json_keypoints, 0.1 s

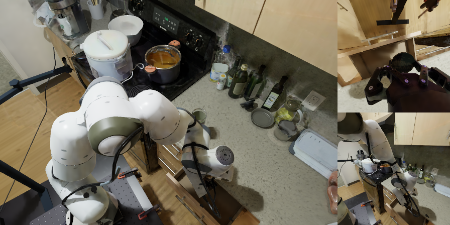R 444 -143 513, -4 16 -99, 11 98 15, 79. Camera 131 -335 1528, 32 48 -82, 83 -56 0
{"arm": {"points": [449.2, -161.4, 631.0, 439.0, -191.4, 505.1, 449.6, -93.8, 520.1]}}

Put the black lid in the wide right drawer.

{"arm": {"points": [449.8, -162.4, 539.6, 445.7, -181.7, 417.6, 450.9, -122.6, 422.6]}}
